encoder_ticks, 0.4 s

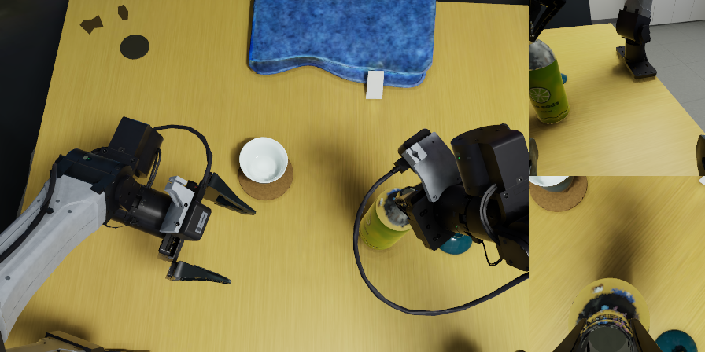R joints 28 69 61 -52 -6 -9, 253 -154 188, 40 34 -85, 64 -77 -1, 25. L joints -16 83 51 -55 76 87, 178 88 191, -26 -93 -24, -96 27 1, 97. Camera 30 49 845, 35 0 -94, 4 -100 1
2370,2828,2744,1455,1977,1940,25,1861,2996,2632,1417,2911,3034,97

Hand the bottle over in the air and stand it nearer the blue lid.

2370,2826,2768,1422,1985,1937,48,1861,2996,2632,1417,2911,3034,98
